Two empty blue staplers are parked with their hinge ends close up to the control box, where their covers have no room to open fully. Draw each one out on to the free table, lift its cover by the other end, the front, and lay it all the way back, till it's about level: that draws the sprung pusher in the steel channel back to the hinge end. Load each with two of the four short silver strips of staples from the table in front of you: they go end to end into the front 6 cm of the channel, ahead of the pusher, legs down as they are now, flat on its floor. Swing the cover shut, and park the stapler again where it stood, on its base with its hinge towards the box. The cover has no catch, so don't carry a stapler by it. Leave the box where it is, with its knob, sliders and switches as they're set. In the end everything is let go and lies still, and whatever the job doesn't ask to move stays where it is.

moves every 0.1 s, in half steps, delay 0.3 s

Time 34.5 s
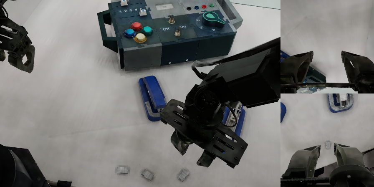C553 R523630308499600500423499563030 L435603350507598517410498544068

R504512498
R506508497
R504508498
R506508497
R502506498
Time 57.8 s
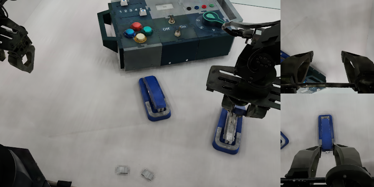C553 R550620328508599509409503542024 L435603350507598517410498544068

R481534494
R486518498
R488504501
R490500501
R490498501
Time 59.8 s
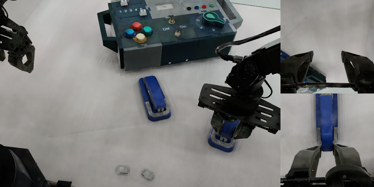C553 R545631324500600501410500544029 L435603350507598517410498544068

hold
hold
hold
R503502512500500502525
R508506521500498502525
R518520536500498500518
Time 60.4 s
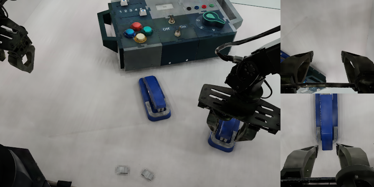C553 R545631324501600500410500544039 L435603350507598517410498544068

R527532547500498498506
R526534539
R519528530
R510520515
R507512505
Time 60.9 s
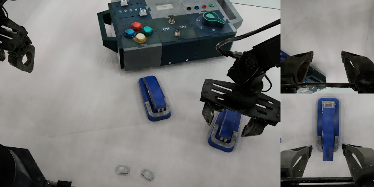C553 R548634331500600501409500542067 L435603350507598517410498544068

R504506504
R502506502
R504506502
R504506500
R502504500
hold
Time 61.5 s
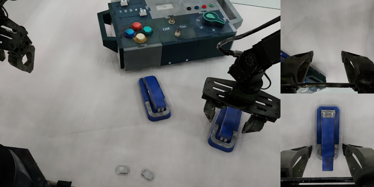C553 R549636332500600501409500542067 L435603350507598517410498544068

hold
hold
R500504502
R500508500
R500516500
R498522502
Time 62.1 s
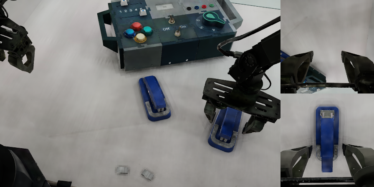C553 R550636333501600501409500542067 L435603350507598517410498544068

R498520502
R500516502
R498508500
hold
hold
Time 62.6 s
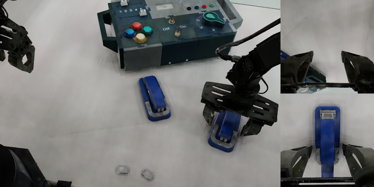C553 R550640333501600501409500542067 L435603350507598517410498544068

hold
R500500498500500500478
R500500500500500500478
R500500500500500500487
R500500498500500500491
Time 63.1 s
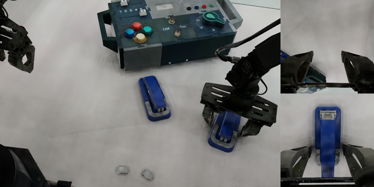C553 R550641333500600501409500542059 L435603350507598517410498544068

R500500498500500500491
R500500500500500500491
R500490500
R500482500
R495476525500490502490
R491472549502480502490
R488476576502462502490
R487482586502450502490
